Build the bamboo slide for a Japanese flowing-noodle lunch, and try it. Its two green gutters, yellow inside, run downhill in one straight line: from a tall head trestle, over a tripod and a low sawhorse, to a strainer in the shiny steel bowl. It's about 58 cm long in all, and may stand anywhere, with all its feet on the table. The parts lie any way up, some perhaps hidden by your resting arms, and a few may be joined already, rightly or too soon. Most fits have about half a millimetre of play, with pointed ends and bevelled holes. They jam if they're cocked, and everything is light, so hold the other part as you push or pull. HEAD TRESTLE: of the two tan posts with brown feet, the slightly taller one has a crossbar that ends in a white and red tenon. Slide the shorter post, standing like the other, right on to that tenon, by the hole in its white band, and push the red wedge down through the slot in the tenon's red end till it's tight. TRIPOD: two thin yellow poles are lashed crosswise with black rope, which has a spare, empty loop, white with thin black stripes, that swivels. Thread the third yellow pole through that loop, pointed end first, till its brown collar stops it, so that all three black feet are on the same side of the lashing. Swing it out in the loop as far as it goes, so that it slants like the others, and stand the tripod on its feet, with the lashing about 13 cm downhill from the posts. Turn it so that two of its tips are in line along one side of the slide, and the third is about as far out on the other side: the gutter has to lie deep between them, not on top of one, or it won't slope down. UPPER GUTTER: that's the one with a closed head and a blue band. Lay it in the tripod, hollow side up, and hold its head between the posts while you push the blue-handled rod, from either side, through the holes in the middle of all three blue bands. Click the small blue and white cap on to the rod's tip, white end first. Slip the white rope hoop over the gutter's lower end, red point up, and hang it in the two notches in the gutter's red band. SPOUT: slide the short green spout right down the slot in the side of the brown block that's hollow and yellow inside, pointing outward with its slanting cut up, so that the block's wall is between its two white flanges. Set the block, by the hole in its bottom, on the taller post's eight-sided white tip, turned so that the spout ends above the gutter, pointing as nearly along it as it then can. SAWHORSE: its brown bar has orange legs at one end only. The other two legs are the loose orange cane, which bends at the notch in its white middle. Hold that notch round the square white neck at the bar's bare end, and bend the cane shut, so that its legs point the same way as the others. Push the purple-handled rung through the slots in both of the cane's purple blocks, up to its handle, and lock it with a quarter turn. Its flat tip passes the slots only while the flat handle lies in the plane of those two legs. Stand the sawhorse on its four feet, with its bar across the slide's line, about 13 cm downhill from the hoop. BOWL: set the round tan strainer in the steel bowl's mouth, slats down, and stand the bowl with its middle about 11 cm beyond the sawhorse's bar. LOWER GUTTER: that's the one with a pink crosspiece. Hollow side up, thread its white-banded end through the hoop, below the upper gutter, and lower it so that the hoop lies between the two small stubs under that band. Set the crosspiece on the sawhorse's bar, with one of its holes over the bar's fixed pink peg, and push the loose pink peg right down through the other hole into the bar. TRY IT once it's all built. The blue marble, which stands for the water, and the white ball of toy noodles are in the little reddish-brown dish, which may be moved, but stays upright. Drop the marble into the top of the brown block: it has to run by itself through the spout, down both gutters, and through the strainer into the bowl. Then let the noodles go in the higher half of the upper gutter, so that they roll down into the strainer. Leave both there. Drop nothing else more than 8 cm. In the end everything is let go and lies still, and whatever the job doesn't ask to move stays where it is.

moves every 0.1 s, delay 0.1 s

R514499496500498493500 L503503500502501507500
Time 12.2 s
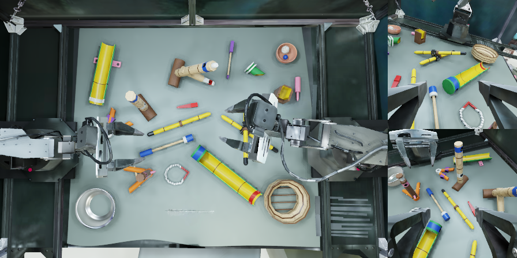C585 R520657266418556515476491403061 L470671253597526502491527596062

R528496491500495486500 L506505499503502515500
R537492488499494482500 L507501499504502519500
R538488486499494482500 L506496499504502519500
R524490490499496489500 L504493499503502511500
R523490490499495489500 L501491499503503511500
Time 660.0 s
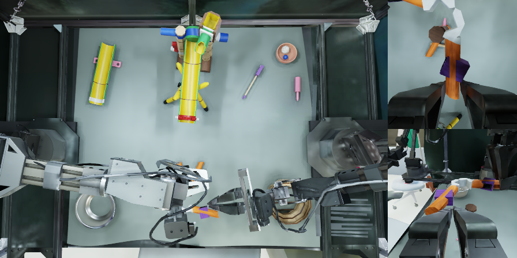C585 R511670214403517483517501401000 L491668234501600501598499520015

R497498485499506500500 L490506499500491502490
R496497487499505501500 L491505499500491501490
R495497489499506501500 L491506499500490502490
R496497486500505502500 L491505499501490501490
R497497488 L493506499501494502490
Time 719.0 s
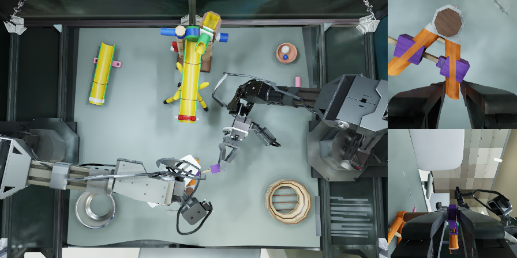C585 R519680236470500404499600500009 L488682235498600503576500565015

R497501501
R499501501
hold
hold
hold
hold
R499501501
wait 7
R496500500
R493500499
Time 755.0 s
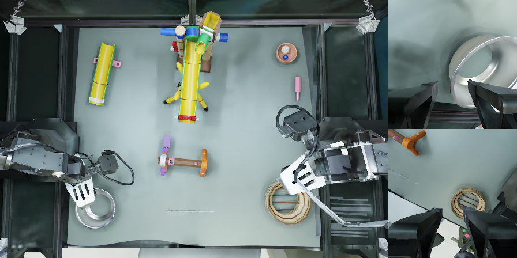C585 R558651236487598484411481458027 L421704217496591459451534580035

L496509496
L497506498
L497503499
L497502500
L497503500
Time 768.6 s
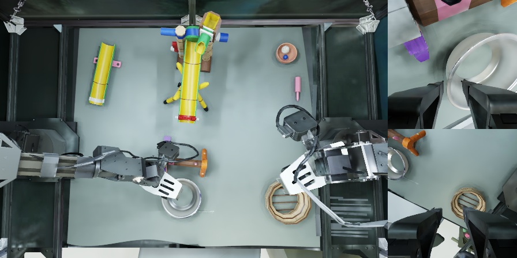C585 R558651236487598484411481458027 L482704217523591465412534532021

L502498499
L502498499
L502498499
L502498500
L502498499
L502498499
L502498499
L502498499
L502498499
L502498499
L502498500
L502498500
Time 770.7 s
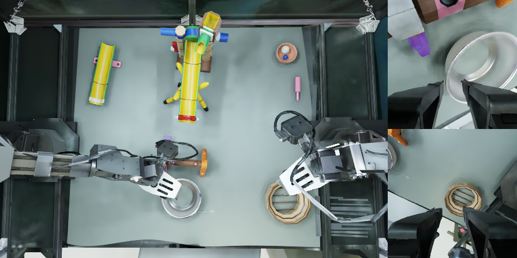C585 R564660233496597478412486455027 L481700219522591465411534532021

R522531492494498492500 L496479508
R523531491494498492500 L491475506499502499500
R524533490493497492500 L485471504499503500500
R522531491493497492500 L483472503500504500500
R521531492493498492500 L479471503500505500500
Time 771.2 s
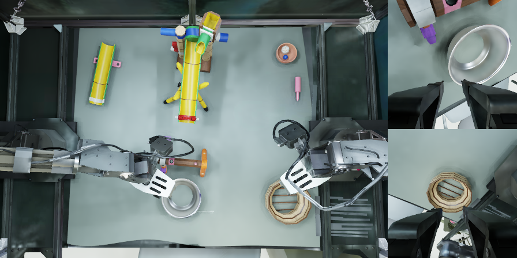C585 R574673229508595469413492451027 L476689221522591464413535534021

R523532491493498491500 L476470502500505500500
R523532491493498491500 L475469501500505500500
R522532491494498491500 L473470501500505500500
R521532491494498492500 L471471501499506501500
R521530491494498492500 L471473501499506501500
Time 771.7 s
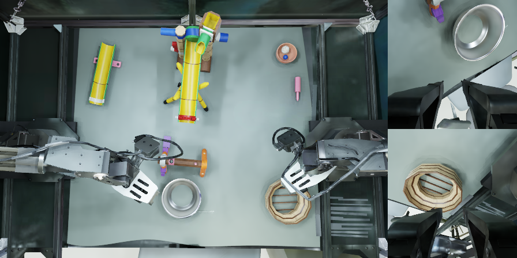C585 R582686225520590462415497448027 L466675221520590461416536541021

R518526491496499494500 L472473501500506501500
R514523490497500496500 L472471501500506501500
R513521490498500497500 L474471500500506501500
R510514493499500497500 L475470500499506500500
R506507497 L475470499499506500500
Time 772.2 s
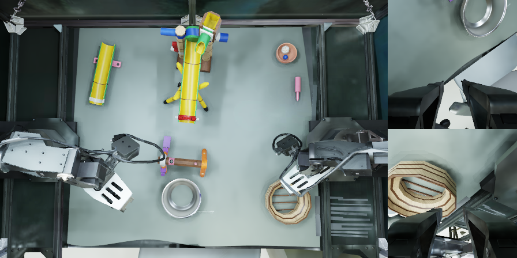C585 R587695222525588458415499447027 L454662221515590459420535548021

R505503498 L477472499499505500500
R505502499 L485481500500504501500
R505501499 L488484499500503501500
R505501499 L489486499500503501500
R505501499 L489487499
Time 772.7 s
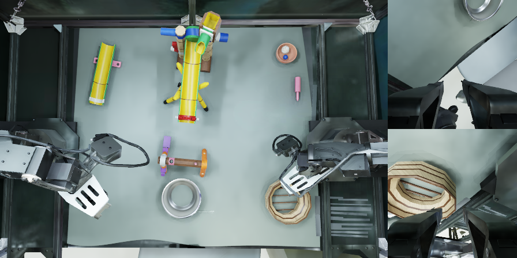C585 R587695221525587459415499447027 L446652221513590458423536553021

R505502499 L491489499499503501500
R505502499 L493492499
R503501499 L494493499
R503501499 L495494499500502500500
R503501499 L496494499
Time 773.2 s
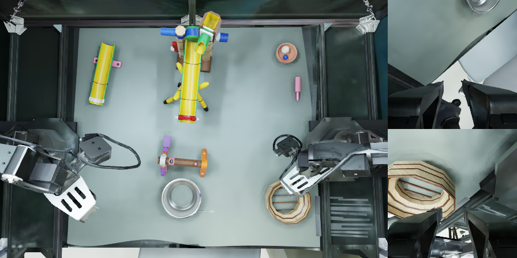C585 R587696221526587458415499447027 L442648221512590458424536555021

R503501500 L496494499
R503501500 L496495499500502501500
R503501499 L498498499
R503501499
R502501500 L501501498
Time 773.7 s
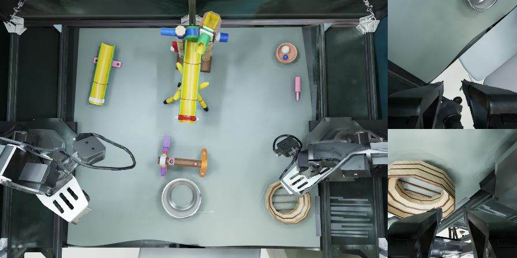C585 R587696221526587458415499447027 L441646221512590458425536556021

R503501500 L502501499
R503501500 L501502499
R503501500 L501502499
R503501499 L501502498
R502501499 L501502499
R503501500 L501502499
R503501500 L501502499
R503500499 L501502499
R502501500 L501502498
R502501500 L501502499
R503501499 L501501499
R503501499 L501501499
R504506497 L501501498
R506512494 L502501499
R506511495 L501501499
R507510494 L501501499
R507510495 L501501499
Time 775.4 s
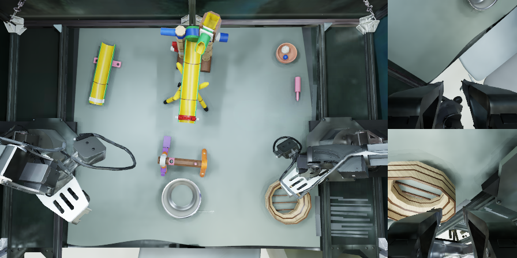C585 R588699220525587458415500447027 L441646221512590458425536556021

R507511495499499499500 L501501499
R506510495 L501501499
R506509496 L501501499
R506507496 L501501499
R505507497 L501501499
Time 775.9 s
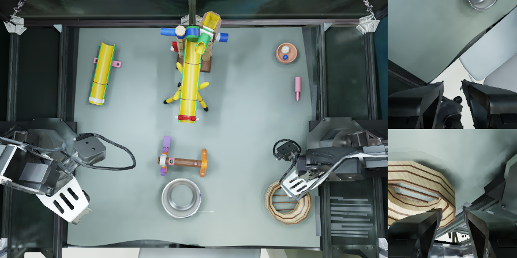C585 R590703218526587458415499447027 L441646221512590458425536556021

R506507496 L501501498
R505506497 L501501499
R504503499
R504502500
R504501500
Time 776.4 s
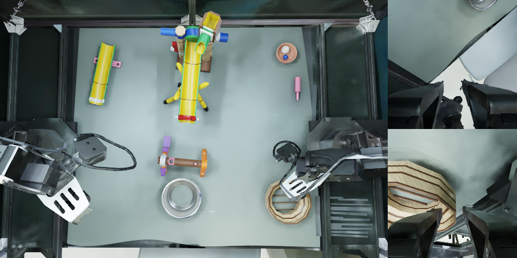C585 R590704217526587458416499447027 L441646221511590458425536556021

R504501500
R503501500
R503501500
R503501500
R503501500
R503501500
R503501500
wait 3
R501500500500500500472
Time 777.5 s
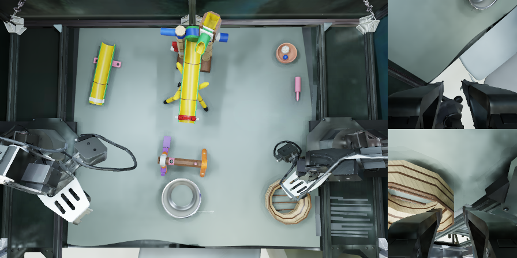C585 R591704217526587458415500447027 L441646220511590458425536556021

R501500500500499500472
R500500500500500500485
R500500501501500500493
R500500501501500500493
R500500500501500500493
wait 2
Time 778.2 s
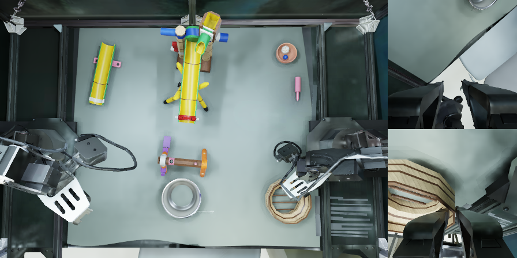C585 R591704217526587458416500446007 L441646220511590458425536556021

hold
hold
R500493501
R500485501
R499479501
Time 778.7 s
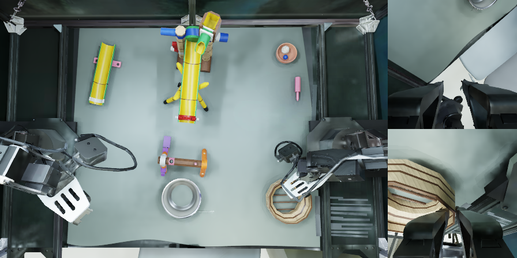C585 R592703217527587459415501447007 L441646220511590458425536556021

R496476499
R495483499
R495491499
R495495499
R495496499
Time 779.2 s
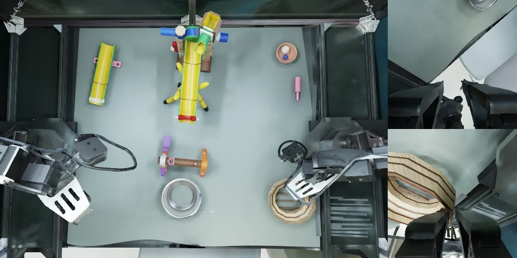C585 R593698217528587459416502446005 L441646220511590458425536556021

R495496499
R495496499
R495497499
R495497498
R494497499
R494497499
R494496498
R494497499
R494497499
R480493497499503502496
R466488494499506502496
R457486493500509502496
R454486493500510502496
R453486494500510502496
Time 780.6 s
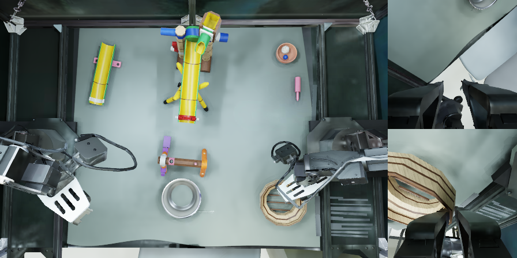C585 R582695215524588458412502452004 L441646220511590458425536556021

R453487495500510502496
R453487495499510502496
R452487495499511502496
R452487496499511502496
R452487496499510502496
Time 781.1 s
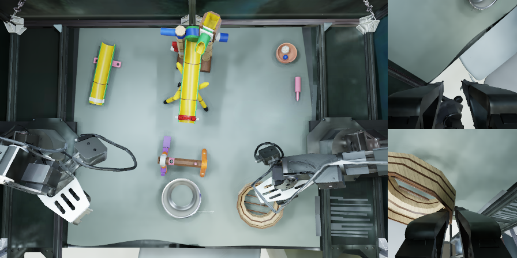C585 R564691212518588456406502466004 L441646220511590458425536556021

R451487496499510503496
R452487497499510503496
R452487498499511503496
R451488498499511503496
R451488499499511503496
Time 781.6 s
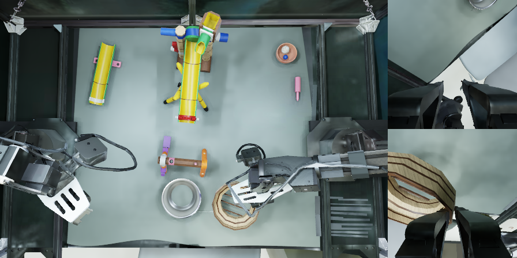C585 R546689210512588454402502479004 L441646220511590458425536556021

R451488499498511503496
R450488500498511503496
R450488500498511503496
R450488501498511503496
R453488502498511503496
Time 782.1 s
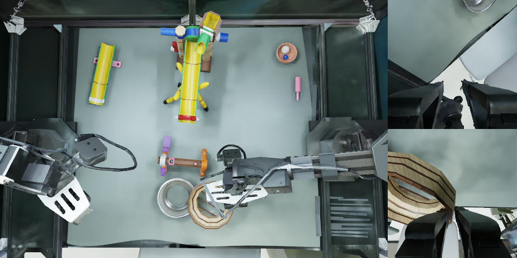C585 R527688209505588453400502494004 L441646220511590458425536556021

R457488503498510503496
R466488503498507503496
R470490503498506504496
R474492503498506504496
R477493503498505504496
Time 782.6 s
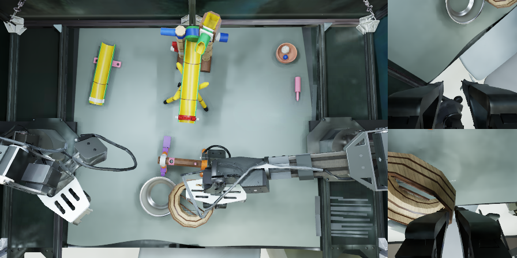C585 R515688208500587451400503504004 L441646220511590458425536556021

R479492504499505504496
R482490504499504504496
R486492504499503503496
R489494504499502504496
R491496504499502504496
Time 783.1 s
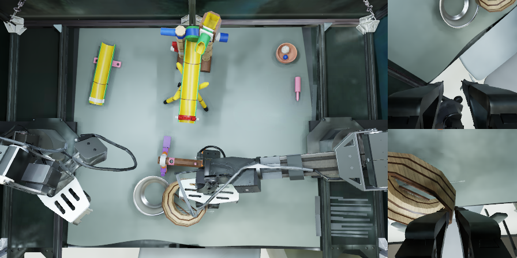C585 R511690208499587451400503507004 L441646220511590458425536556021

R492496504499502504496
R494497504499501503496
R495496504
R496494504
R496493504
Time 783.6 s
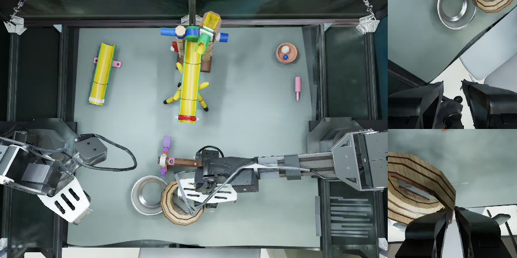C585 R510691208497587451400502508004 L441646220511590458425536556021

R495492504
R496492504
R496492504
R496491504
R496492504
R496492504
R496492504
R497492503
R498493502
R498493500
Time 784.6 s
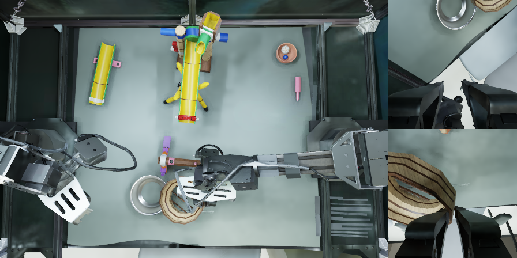C585 R510691209497587451400501509004 L441646220511590458425536556021

R498494500
R498493500
R498493500
R498493500
R498494500
R498495500
R499495500
R499495500
R499495499
R499495499
R499496500
R499495499
R499496499
R499496500
R499496500
R499495500
R499496499
R499495500
R499495499
R497498499502499501496
R495501498504498501496
R494504498505498501496
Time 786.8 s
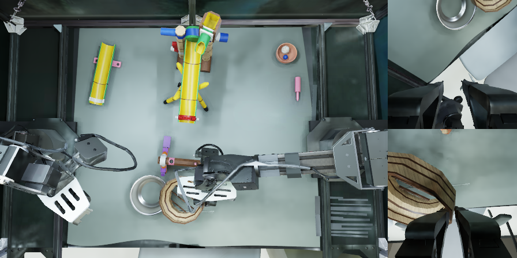C585 R509690210496588452400500508004 L441646220511590458425536556021

R494506495505498501496
R496508495504498500496
R496509496
R496510497
R497510496
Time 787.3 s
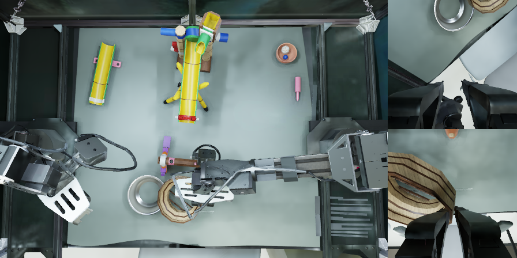C585 R508693209496590456400499507004 L441646220511590458425536556021

R498509497
R500509497
R500510497
R501510497
R502509497
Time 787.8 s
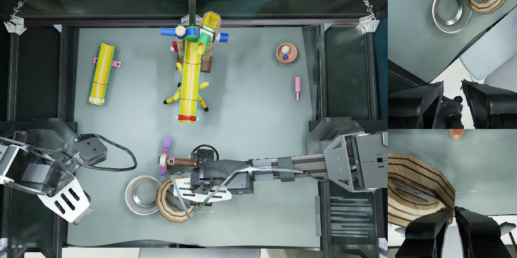C585 R507695209495590456400498507004 L441646220511590458425536556021

R503508497
R504507497
R504507497
R503505498
R503505498
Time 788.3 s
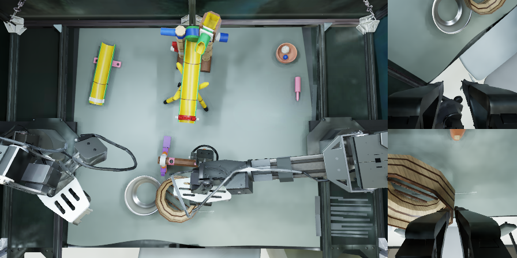C585 R507696209495590456400498507004 L441646220511590458425536556021

R502504498
R503504498
R502504498
R503504498
R503503498
R503503498
R503503498
R503504498
R502503498
R501502498
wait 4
R501500500500500500515
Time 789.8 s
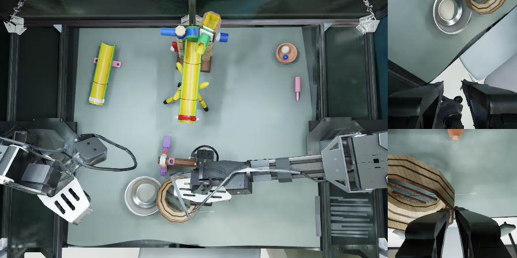C585 R507697209496590456400499507004 L441646220511590458425536556021

R501500499500500500515
R500500499500500501512
hold
R499498502
R499498502
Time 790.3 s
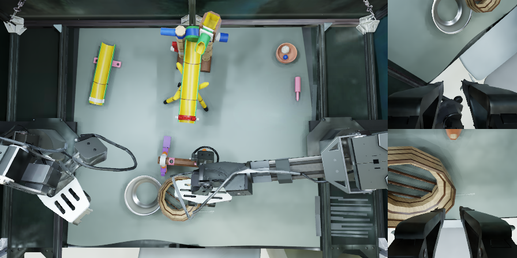C585 R508698208497590457400499506018 L441646220511590458425536556021

R498497502
R498497502
R498497502
R498497502
R498497502
R498497502
R498497502
R498497502
R499498501
R499498500
R499498500
R499498501
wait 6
R501499501503502504509
R502502504506503507509
R504504505508504508506
R505505502508504509500
R506506501508504509500
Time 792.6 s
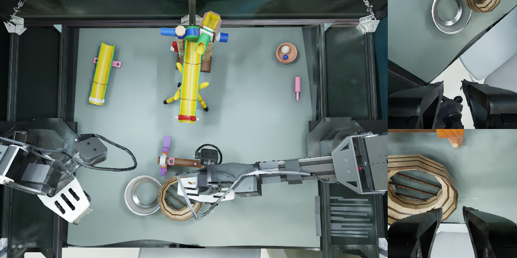C585 R507698211485592464401488511027 L441646220511590458425536556021

R506507501508503508500
R504509499506501505500
R503511498503500503500
R502512497
R501513496
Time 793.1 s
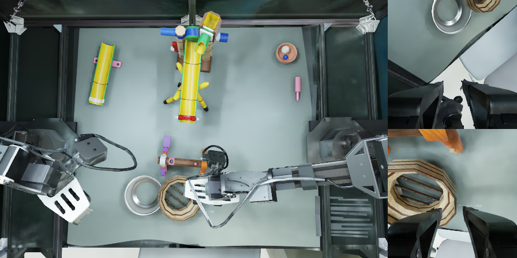C585 R507699212475592471403478514027 L441646220511590458425536556021

R501511496
R502514495
R503516495
R503516495
R503516495
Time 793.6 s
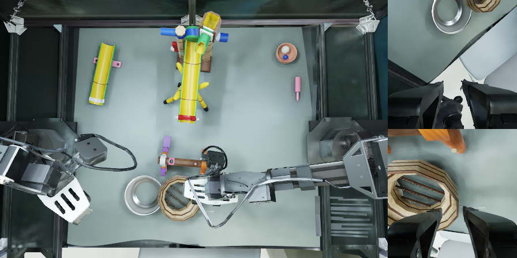C585 R507701211474592471404477514027 L441646220511590458425536556021

R503516495
R502515494
R503512496
R503510497
R503509497
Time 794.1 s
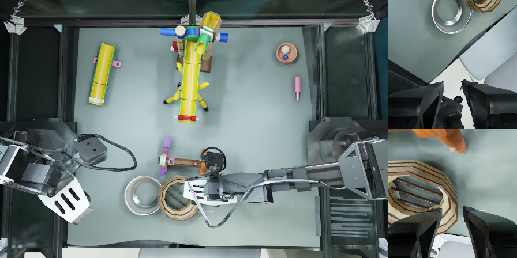C585 R506703210474592471404478514027 L441646220511590458425536556021

R503509497
R503509497
R503509497
R503506497
R502504498
R501502499
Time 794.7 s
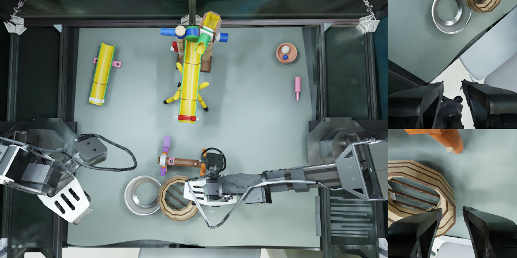C585 R507705209476592471403479513027 L441646220511590458425536556021

R502502500
hold
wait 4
R501501500501501499472
R500500500501500500472
R501500499500500500485
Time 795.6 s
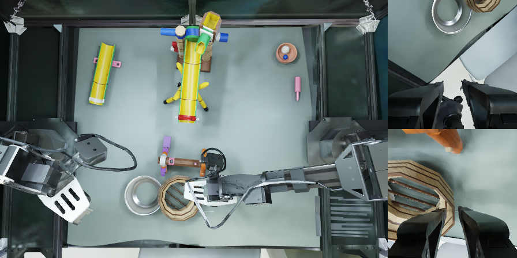C585 R507705210476593471403479513004 L441646220511590458425536556021

hold
hold
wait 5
R501492500 L502515498502493500513
R501484500 L504530496504486499513
R500485501 L502525496504489499507
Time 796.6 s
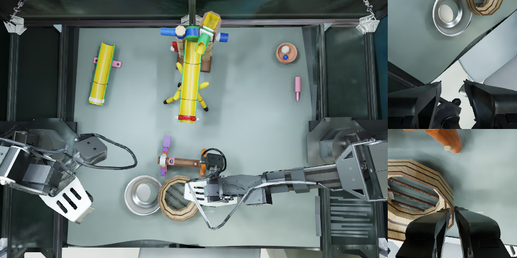C585 R508704209477593471403480513003 L442650220515591461421535550033

R504481499500500499497 L502528496504488498500
R509478498 L502534497505484498500
R505480498 L501527497504489499500
R513482497500499499497 L501529496505489499500
R523483497501499497497 L503535498506485498500
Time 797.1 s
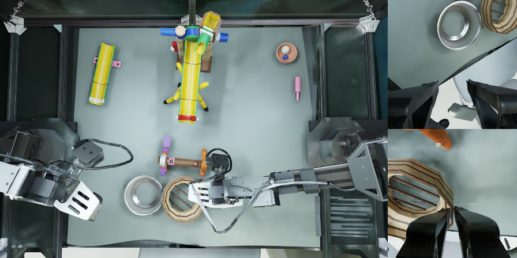C585 R512700209480594472402483513003 L443662218523592470413533536033

R519486497 L501527497505489498500
R521487497501499498497 L501529497505489498500
R525486497501499496497 L503535498506485499500
R519487498500499497497 L501528498505490499500
R520487497500499497497 L501530498506490499500
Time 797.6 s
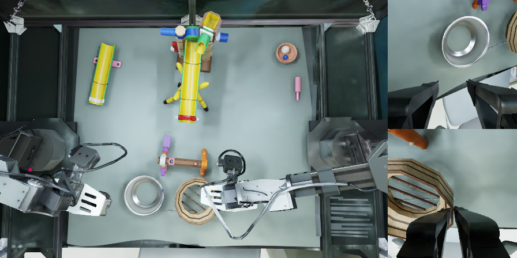C585 R523695208487595473401489511003 L444674216530594482408533519033

R525487498501499497497 L502535498506486499500
R520489497 L501528498505490499500
R519489497501499498497 L501527498505492499500
R518490498500499497497 L501527500505491499500
R518489498500499497497 L501527499505492499500
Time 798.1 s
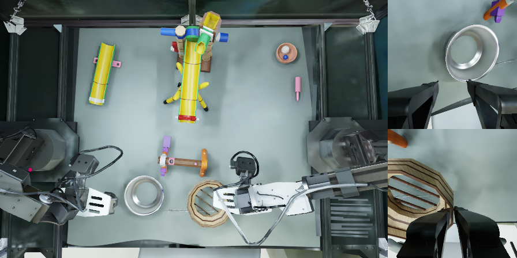C585 R532692208492596474401494510003 L446686215534594494406534503033

R513492498 L499520500504495500500
R511492498500500499497 L500516502503497500500
R511493499500500499497 L500515503503498501500
R510493499501500499497 L500514503
R508495499 L500512503
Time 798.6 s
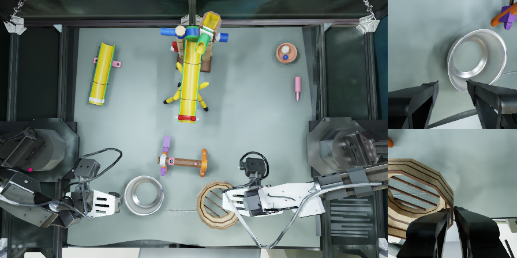C585 R538690208495596474400497509003 L447692215535594499406535498033

R508495498500500499497 L499511503
R507495499500500499497 L500511503501499500500
R507495499500500498497 L500511503
R505496498 L499510503
R503497499 L498507503
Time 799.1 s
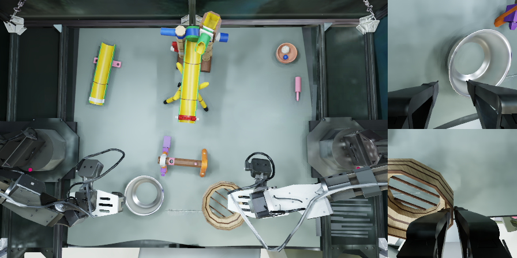C585 R542688207497597475400500509003 L448695214535594499406535498033

R501498499 L498505504
R500498499 L498504504
R500498499 L498503504
R499497499 L497503504
R499498499 L498503504
R499498499 L498503504
R499498499 L498503504
R499498499 L498503504
R499498499 L497503504
R499498499 L498503504
R499498499 L498503504
R499497499 L497503504
R499498499 L497503503
R498498499 L500509503
R498498499 L502516504
R498498499 L501514504
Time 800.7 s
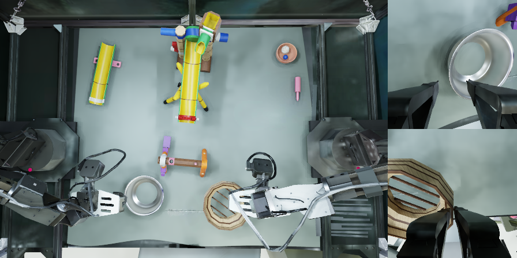C585 R542688207498597475400500509003 L448697214535594499406535498033

R498498499 L502513505
R499498499 L502514505
R499498498 L502514505
R498498499 L501512505
R498498499 L501511505
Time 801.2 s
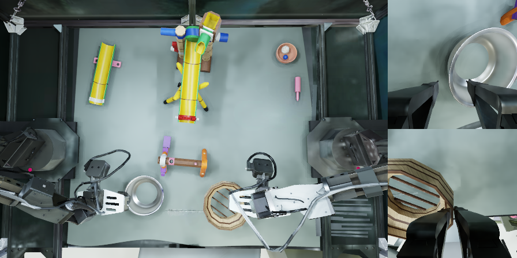C585 R542688207498597475400500509003 L450702214535594499406535498033

R498498500 L500510505
R498498499 L500510506
R498498500 L500510505
R498498500 L499508506
R499498499 L498505505
